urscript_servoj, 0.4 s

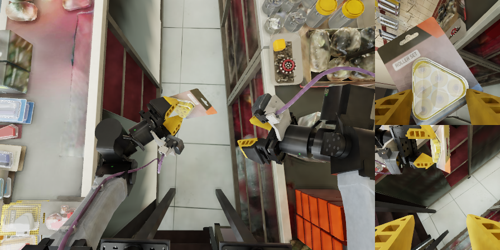R joints -10 100 86 -70 -47 -57, 353 -122 206, 21 71 -68, 80 -52 -30, 57. L joints 0 104 40 44 52 80, 414 50 134, 58 -79 -20, -45 -11 -88, 59. Camera 306 -2 697, 13 4 -99, 1 -100 -4
servoj([-0.1791, 1.7368, 1.5029, -1.2221, -0.8207, -0.9979]) # right
rq_move(99) # right
servoj([-0.0005, 1.8230, 0.7061, 0.7755, 0.9046, 1.4007]) # left
rq_move(93) # left

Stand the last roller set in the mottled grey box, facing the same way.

servoj([-0.0858, 1.7285, 1.3836, -1.0082, -0.8932, -0.9239]) # right
rq_move(97) # right
servoj([-0.0362, 1.9201, 0.7328, 0.9377, 1.0464, 1.5641]) # left
rq_move(122) # left
